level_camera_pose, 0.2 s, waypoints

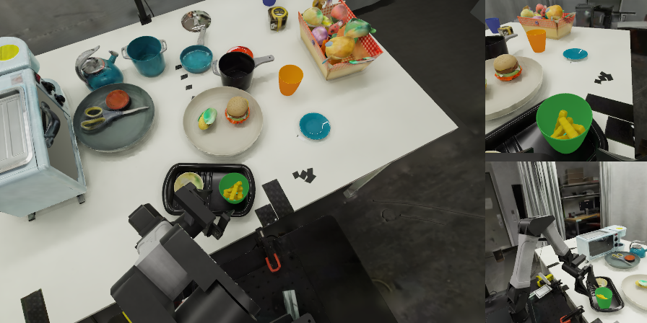R -58 689 186, 63 32 71, 74 4 -67, 74. Camera 758, 0 91 40, 100 0 0
R485672297563532571574504433074

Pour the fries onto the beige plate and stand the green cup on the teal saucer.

R488678302561532572576502435074
